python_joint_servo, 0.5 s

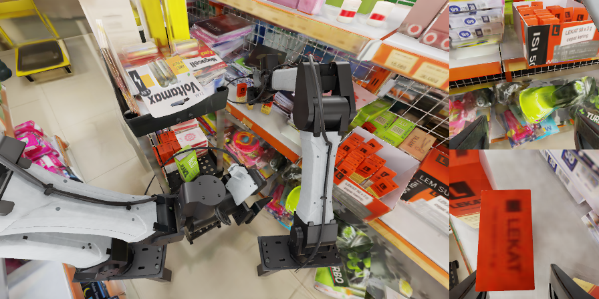R joints 3 129 99 -19 -6 -5, 583 -185 58, 63 13 -76, 17 -98 -2, 44. L joints -76 76 18 43 -12 -3, 122 -119 130, 43 -87 -26, -90 -44 -1, 65. Camera -83 -7 546, 62 -6 -78, -5 -100 3
right.servo_j([0.047, 2.260, 1.724, -0.340, -0.099, -0.083])
right.gripper.move(0.044)
left.servo_j([-1.329, 1.334, 0.316, 0.753, -0.209, -0.047])
left.gripper.move(0.065)

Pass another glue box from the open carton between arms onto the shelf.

right.servo_j([0.018, 1.878, 1.349, -0.223, -0.230, -0.106])
right.gripper.move(0.045)
left.gripper.move(0.066)
